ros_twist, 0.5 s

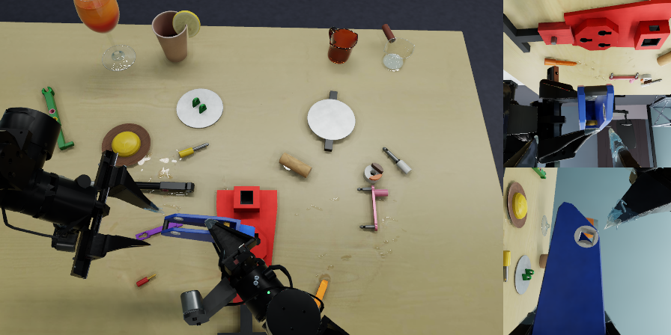R 332 43 156, 78 62 -5, 7 -1 100, 36. L 328 132 193, -8 -74 -67, 100 -9 -1, 49. Camera 158 -11 746, 42 0 -91, -1 -100 0

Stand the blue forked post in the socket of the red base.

right_twist: {linear: {x: -0.017, y: 0.022, z: 0.005}, angular: {x: -0.03, y: -0.08, z: 0.04}}
right_gripper: {position: 0.000}
left_twist: {linear: {x: 0.000, y: 0.000, z: 0.000}, angular: {x: 0.00, y: 0.00, z: 0.00}}
left_gripper: {position: 0.048}
